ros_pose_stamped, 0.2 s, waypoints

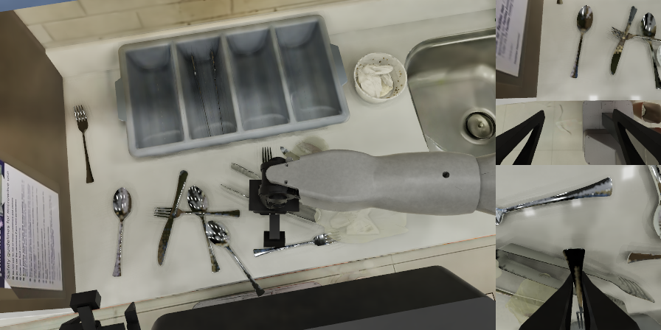R 360 -52 43, -1 -1 -100, 18 98 -1, 11. L 186 303 110, 57 -1 -82, 1 -100 1, 89. Camera 177 33 991, 29 -5 -96, -16 -99 0
right_pose: {position: {x: 0.3598, y: -0.0516, z: 0.0428}, orientation: {x: -0.090, y: -0.996, z: 0.005, w: 0.005}}
right_gripper: {position: 0.0109}
left_pose: {position: {x: 0.1861, y: 0.3031, z: 0.1096}, orientation: {x: 0.955, y: 0.004, z: 0.298, w: 0.004}}
left_gripper: {position: 0.0894}

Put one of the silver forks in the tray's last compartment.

right_pose: {position: {x: 0.3449, y: -0.0514, z: 0.0675}, orientation: {x: -0.094, y: -0.996, z: 0.006, w: 0.001}}
right_gripper: {position: 0.0000}
